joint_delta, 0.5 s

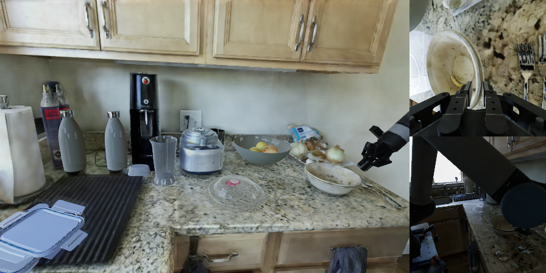R joints -234 -64 105 -112 -59 -34, 514 -255 107, 25 53 -81, -33 -74 -58, 17. Camera 106 666 431, 87 -41 -29, -41 -91 5

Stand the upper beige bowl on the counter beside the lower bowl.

R502518515476521499500
